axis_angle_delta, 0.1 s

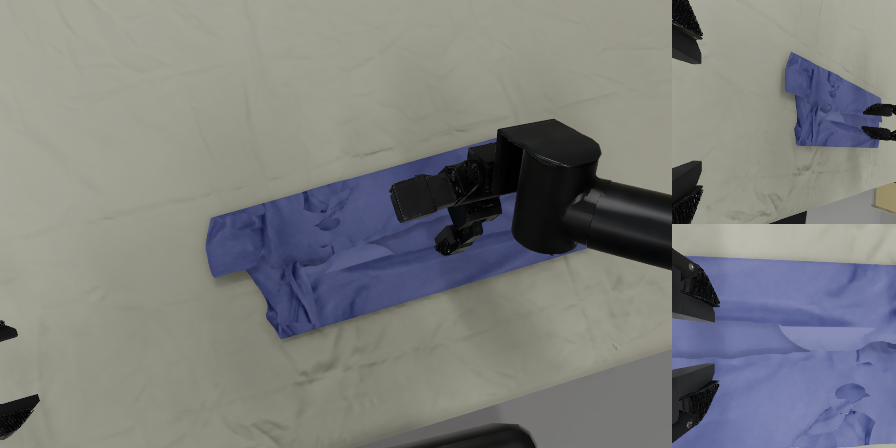R 451 -157 55, 2 22 -98, 100 7 3, 38. L 366 424 152, 16 -77 -62, -98 -20 0, 82. Camera 210 55 1049, 27 -6 -96, -23 -97 0

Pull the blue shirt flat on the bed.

right position: -0.7 0.3 -0.2; rotation: -0.12 0.99 -0.02 0.6; gripper: 3.9
left position: 0.0 0.0 0.0
